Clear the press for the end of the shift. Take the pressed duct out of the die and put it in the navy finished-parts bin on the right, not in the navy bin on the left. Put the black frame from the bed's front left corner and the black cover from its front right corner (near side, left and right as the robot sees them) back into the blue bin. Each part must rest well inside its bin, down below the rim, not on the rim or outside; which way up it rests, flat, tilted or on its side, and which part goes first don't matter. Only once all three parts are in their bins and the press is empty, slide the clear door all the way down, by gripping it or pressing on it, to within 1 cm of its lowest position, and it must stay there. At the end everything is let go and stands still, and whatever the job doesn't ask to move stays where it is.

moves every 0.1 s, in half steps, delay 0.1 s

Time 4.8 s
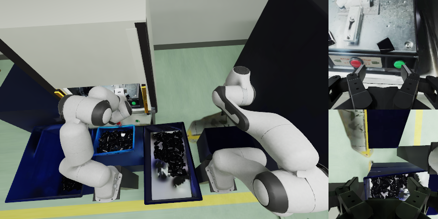C560 R585710370501600496505496400085e592621255 L412768428489583555599503515064e416637331

L499518553516482508500
L494514545516484508500
L491510541515484509500
L493510535514486508500e559546510
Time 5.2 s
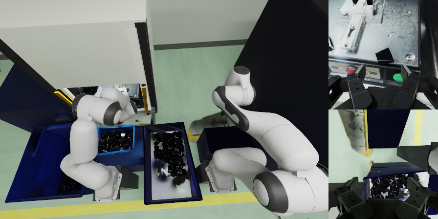C560 R585710370501600496505496400085e592621255 L412769434482579559597505522064e424644334

L499510529512488507500
L501510526512488507500
L501510526512490507500
L498508527512490507500
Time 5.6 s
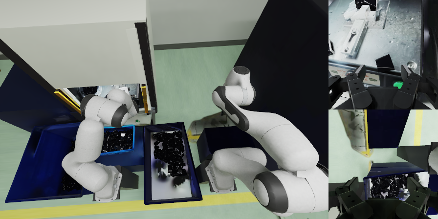C560 R585710370501600496505496400085e592621255 L412770437478576562596507526064e430648335

L497508521510490506500
L496506514507492504500e538530499
L495506509505494503500
L497504505503496502500
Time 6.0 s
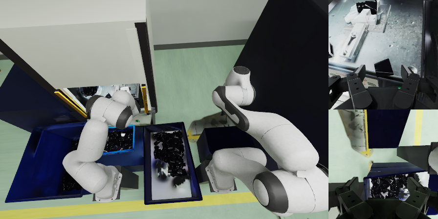C560 R585710370501600496505496400085e592621255 L412770440475573563596508528064e434651336

L498506503
L498506503
L499506502
L500506500
